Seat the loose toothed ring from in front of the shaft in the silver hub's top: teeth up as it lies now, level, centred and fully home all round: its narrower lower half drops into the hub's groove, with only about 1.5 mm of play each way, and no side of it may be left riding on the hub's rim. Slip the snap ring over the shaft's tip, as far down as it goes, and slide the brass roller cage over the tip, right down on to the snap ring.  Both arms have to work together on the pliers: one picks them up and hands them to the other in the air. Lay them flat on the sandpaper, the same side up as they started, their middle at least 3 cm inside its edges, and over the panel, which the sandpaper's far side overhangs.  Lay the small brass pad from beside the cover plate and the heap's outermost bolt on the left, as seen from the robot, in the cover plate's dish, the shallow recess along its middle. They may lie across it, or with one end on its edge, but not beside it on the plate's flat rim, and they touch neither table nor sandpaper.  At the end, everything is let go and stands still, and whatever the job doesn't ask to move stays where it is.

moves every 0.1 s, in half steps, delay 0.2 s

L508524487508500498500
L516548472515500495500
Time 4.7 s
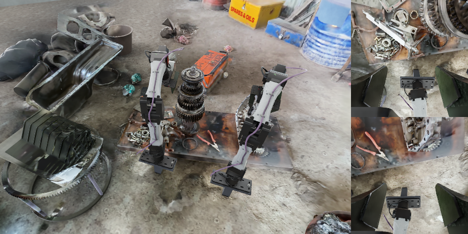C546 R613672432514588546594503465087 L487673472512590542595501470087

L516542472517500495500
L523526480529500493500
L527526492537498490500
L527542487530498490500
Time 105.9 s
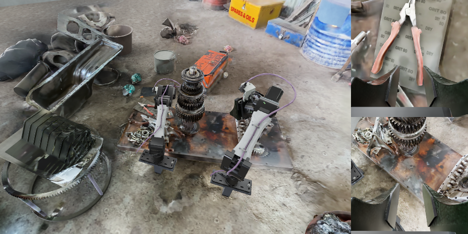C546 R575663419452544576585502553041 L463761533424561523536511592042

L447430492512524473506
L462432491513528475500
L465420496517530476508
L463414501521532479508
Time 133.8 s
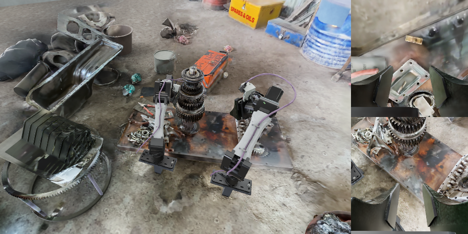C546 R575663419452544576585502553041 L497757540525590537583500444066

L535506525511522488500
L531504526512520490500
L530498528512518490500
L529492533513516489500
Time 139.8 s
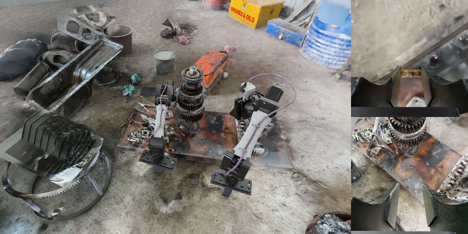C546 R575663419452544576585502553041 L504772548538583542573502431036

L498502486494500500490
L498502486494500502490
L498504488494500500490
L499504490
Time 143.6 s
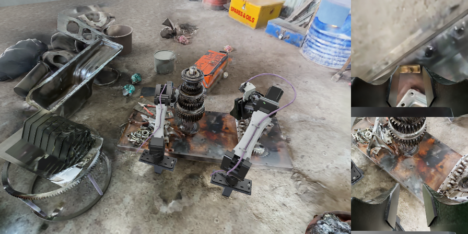C546 R575663419452544576585502553041 L502773544538584539572499431036

L501504502500500500489
L501504504500500500489
L501504504
L501504504
L501504504
L501504504
L501504502
L501504504
L501504502
L501504504
L501504502
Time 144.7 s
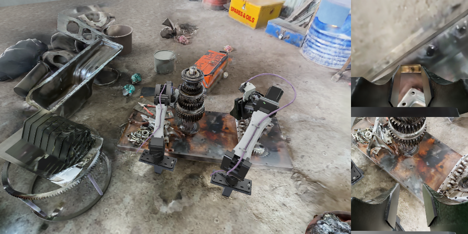C546 R575663419452544576585502553041 L502773544538584538572499431036

L501504504
L501504502
L501504504
L501504502
L501476504
L502448506
L502420506
L502394508
L489384497510494499490
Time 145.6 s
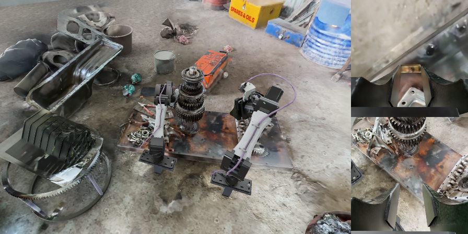C546 R575663419452544576585502553041 L502772543537586536572498431036

L477374488516488497490
L466374477522482497490
L460374486529480497490
L470386512530484497490
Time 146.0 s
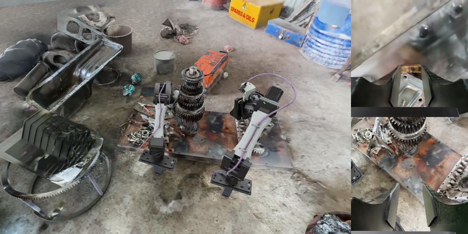C546 R575663419452544576585502553041 L498770532534590528575492434036

L476400531537484497490
L485408538541488495490
L488410527539488496490
L491404545541492495490
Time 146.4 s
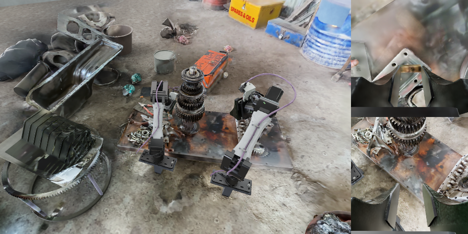C546 R575663419452544576585502553041 L491769521529592527582491443036

L497408562542494495490
L503416568542498495490
L505424563541498495490
L507426561539500496490
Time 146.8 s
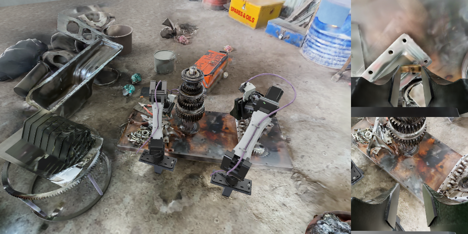C546 R575663419452544576585502553041 L489770519528591530584492446036

L505428561537500497490
L504434558535500497490
L504440553533500498490
L503442549532500496490
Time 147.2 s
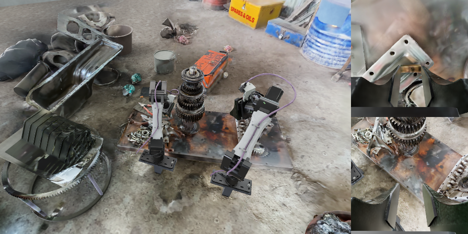C546 R575663419452544576585502553041 L489770520528590533584494446036

L504442547530500497490
L504442545529500497490
L506442544527500498490
L505442542527502498490
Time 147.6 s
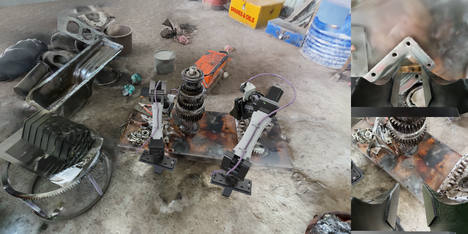C546 R575663419452544576585502553041 L488770521528589535584494447036

L505442542527502498490
L505442542527502498490
L505442542525502498490
L505444542523502499490
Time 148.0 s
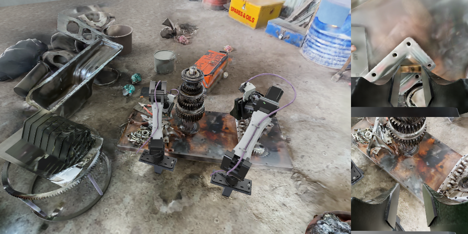C546 R575663419452544576585502553041 L488770521528589536584495447036

L505446541520502498490
L505460530516502499490
L504480518508502499490
L504496505
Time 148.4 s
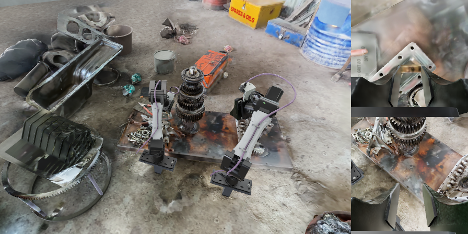C546 R575663419452544576585502553041 L488764525528585544584500446036

L504504499
L504504499
L504504499
L504504499
L504504499
L504504499
L504504499
hold
L502504499
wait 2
L501504497
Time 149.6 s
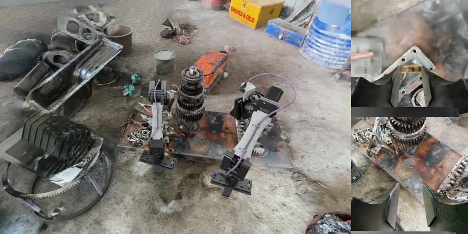C546 R575663419452544576585502553041 L489762527528584546584501446036

L500506494
L500508494
L500508494
L498512486497504499490
L493516479497508499490
L494522475497510499490
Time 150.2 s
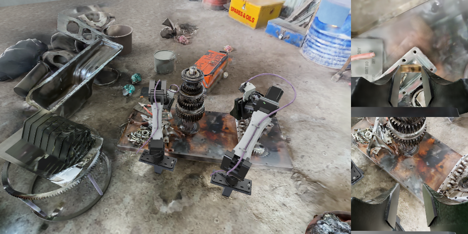C546 R575663419452544576585502553041 L489762527529584545584501446036

L488528470497510499490
L488528470496506499490
L488528476
L493528485
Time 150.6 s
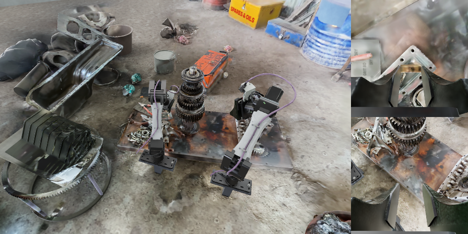C546 R575663419452544576585502553041 L488764525531585543581500442036

L493530485
L493534485
L492538488
L492538488
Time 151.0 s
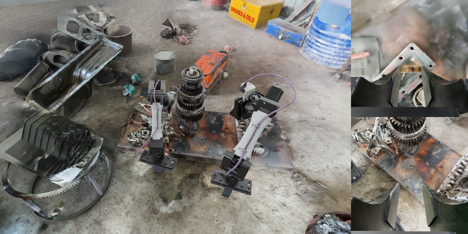C546 R575663419452544576585502553041 L488765524532585543581499441036

L493532490
L493526490
L493520490
L493520490
